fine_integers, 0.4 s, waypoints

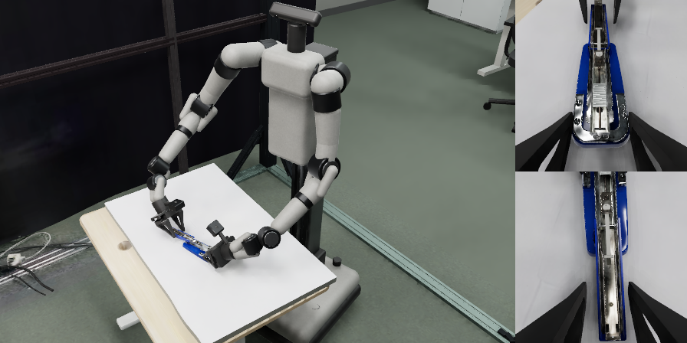R 460 -181 26, 1 64 -77, 100 -2 0, 42. L 460 -20 17, 0 -82 -57, -100 1 -1, 56. Base. Camera 1396 920 1255, -65 -51 -56, -62 78 0
45960,-18135,2554,-18341,-18055,-6656,4166,46035,-2034,1737,16291,-16478,8657,5565,0,0,0

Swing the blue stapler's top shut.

46043,-18753,1490,-18361,-18062,-6662,4298,46018,-2035,1728,16284,-16480,8654,1563,-12,-9,-4
